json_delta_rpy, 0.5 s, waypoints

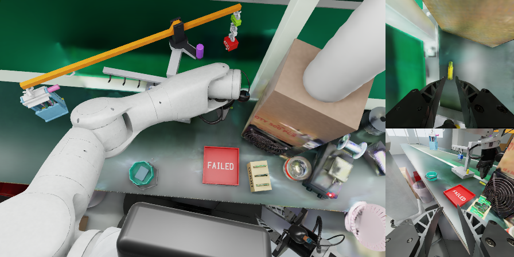R 121 -190 137, 41 76 -51, 88 -47 0, 36. L 464 -39 56, 20 -11 -97, -98 -11 -19, 27. Camera 107 6 907, 27 5 -96, 20 -98 0

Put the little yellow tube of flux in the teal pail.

{"right": {"position": {"x": -0.5, "y": -0.5, "z": -0.2}, "rotation": {"roll": -0.1, "pitch": -0.1, "yaw": -0.2}}, "left": {"position": {"x": -1.6, "y": -2.4, "z": 0.0}, "rotation": {"roll": -0.3, "pitch": -0.2, "yaw": 0.1}, "grip": 0.32}}
